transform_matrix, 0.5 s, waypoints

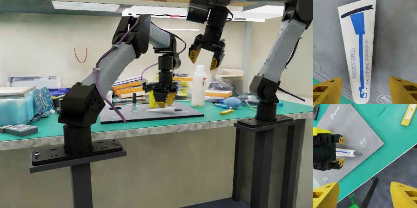R 151 -153 208, 45 -2 -89, -72 -60 -35, 58. L 290 -74 43, -4 1 -100, 61 -79 -3, 54. Camera -582 382 238, 89 -42 -19, -43 -90 -1
right matrix: 0.527 -0.721 0.450 0.151 -0.800 -0.599 -0.022 -0.153 0.285 -0.348 -0.893 0.208; gripper: 0.058
left matrix: 0.792 0.610 -0.036 0.290 0.611 -0.792 0.014 -0.074 -0.020 -0.033 -0.999 0.043; gripper: 0.054

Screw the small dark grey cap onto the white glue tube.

right gripper: 0.059
left matrix: 0.791 0.609 -0.059 0.267 0.611 -0.790 0.041 -0.045 -0.022 -0.068 -0.997 0.080; gripper: 0.060
